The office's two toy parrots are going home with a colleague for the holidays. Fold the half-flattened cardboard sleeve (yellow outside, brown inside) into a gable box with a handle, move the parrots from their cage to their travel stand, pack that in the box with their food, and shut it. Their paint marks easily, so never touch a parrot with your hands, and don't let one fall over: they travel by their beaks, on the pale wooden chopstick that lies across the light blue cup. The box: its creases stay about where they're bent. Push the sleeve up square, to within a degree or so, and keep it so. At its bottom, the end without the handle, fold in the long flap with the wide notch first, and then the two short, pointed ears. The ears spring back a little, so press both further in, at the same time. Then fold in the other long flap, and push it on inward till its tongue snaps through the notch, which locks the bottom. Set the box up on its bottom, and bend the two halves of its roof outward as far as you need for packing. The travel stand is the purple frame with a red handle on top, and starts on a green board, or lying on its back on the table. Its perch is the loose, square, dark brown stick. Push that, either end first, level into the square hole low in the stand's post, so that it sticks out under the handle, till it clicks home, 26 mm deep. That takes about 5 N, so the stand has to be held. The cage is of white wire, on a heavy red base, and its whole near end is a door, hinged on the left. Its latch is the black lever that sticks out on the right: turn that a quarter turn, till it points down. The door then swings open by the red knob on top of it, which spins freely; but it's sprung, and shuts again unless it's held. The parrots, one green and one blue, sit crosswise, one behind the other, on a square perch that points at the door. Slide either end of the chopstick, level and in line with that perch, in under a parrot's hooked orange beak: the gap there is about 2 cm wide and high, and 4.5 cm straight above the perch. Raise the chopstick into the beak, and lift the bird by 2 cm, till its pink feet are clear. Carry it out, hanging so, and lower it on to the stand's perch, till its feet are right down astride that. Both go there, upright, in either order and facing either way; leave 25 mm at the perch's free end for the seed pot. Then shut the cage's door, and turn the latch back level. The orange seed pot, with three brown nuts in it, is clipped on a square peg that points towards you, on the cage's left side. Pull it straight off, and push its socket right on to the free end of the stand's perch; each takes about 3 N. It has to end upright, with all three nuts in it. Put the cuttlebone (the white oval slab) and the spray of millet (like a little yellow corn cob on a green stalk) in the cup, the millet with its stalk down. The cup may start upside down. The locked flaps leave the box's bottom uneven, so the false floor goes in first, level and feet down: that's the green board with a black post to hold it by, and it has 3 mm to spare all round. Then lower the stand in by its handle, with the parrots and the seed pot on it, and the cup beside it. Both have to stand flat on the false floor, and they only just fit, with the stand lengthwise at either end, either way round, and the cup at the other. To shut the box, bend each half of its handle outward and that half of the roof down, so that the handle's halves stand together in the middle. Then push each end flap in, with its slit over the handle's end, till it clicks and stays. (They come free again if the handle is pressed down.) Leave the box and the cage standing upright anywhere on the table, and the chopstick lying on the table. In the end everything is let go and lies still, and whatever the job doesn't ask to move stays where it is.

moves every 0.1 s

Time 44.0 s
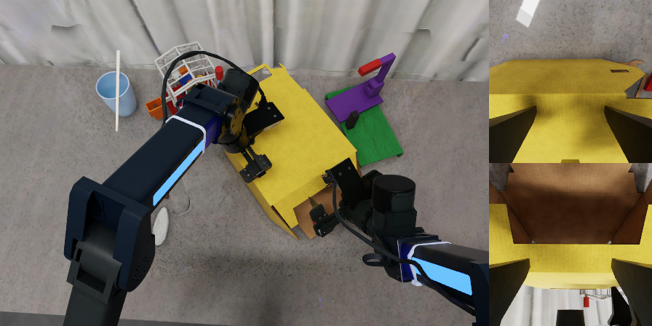C567 R537689314460567563416501446084 L496687333521597513446500584084

L496517488494500503500
L496517488494500503500
L496517488494500503500
L496517488494499503500
L496517488494500503500
L498517489494500503500
L500517490494500503500
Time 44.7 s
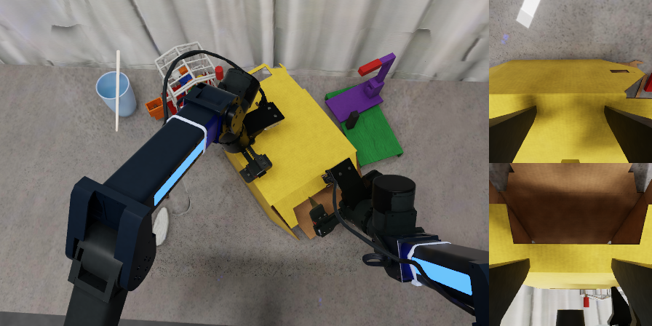C567 R537689314460567563416501446084 L496687333520597512446500584084

L500517490494500502500
L499517489494500502500
L497517488494500502500
L496517487494500502500
L496517487494500502500
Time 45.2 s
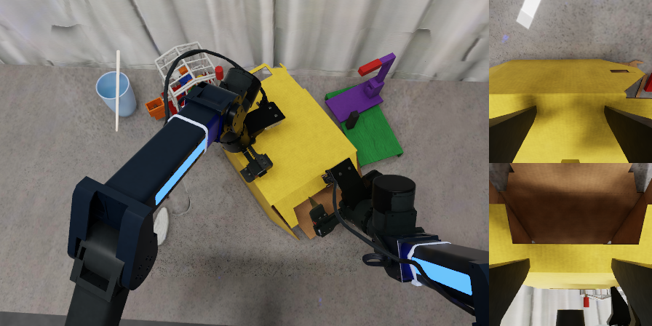C567 R537689314460567563416501446084 L496687333520597512446500584084

L496517488495500502500
L497517488495500502500
L497517488494500502500
L497517488494500503500
L497517488494500503500
